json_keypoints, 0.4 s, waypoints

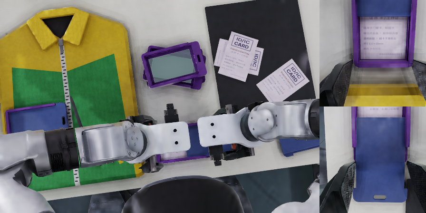R 169 -99 19, 0 45 -89, 100 -1 -1, 59. L 170 9 18, 0 -35 -94, -100 1 0, 66. Camera 93 17 987, 15 -2 -99, -14 -99 0
{"right": {"points": [169.0, -153.7, 126.4, 129.0, -99.0, 19.7, 208.1, -99.7, 19.0]}, "left": {"points": [169.9, 50.3, 130.3, 126.5, 9.2, 17.7, 212.6, 8.5, 17.7]}}

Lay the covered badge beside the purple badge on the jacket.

{"right": {"points": [168.9, -151.5, 127.0, 121.8, -96.1, 20.6, 215.8, -96.6, 20.2]}, "left": {"points": [170.0, 50.3, 130.4, 133.7, 9.2, 17.7, 205.4, 8.7, 17.7]}}
